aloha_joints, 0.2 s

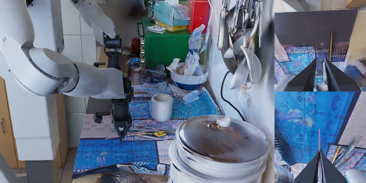R joints -50 -62 92 112 56 36 56, 382 -233 53, 0 1 -100, -17 99 1, 5. L joints 40 63 -82 -120 -50 -28 69, 345 209 80, 0 2 -100, 5 100 2, 24. Camera 399 -1477 809, 3 91 -42, 100 -3 0
[0.706, 1.105, -1.426, -2.100, -0.868, -0.496, 1.199, 0.26, -0.877, -1.081, 1.603, 1.963, 0.969, 0.634, 0.984, 0.05]

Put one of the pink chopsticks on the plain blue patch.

[0.722, 1.018, -1.427, -2.075, -0.845, -0.496, 1.239, 0.28, -0.853, -1.135, 1.602, 1.981, 0.955, 0.571, 0.986, 0.00]
